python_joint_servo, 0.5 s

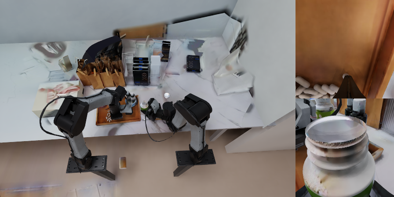R joints 32 111 22 74 -24 -6, 299 -32 66, 53 81 -25, 84 -55 -1, 48. L joints -31 106 65 -49 -1 50, 271 143 24, 0 2 -100, -99 -17 -1, 0. Camera -174 -28 923, 54 -3 -84, -6 -100 0
right.servo_j([0.563, 1.944, 0.378, 1.286, -0.417, -0.105])
right.gripper.move(0.048)
left.servo_j([-0.533, 1.845, 1.128, -0.862, -0.017, 0.869])
left.gripper.move(0.000)

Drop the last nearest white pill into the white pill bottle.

right.gripper.move(0.037)
left.servo_j([-0.553, 1.890, 1.197, -0.895, 0.000, 0.928])
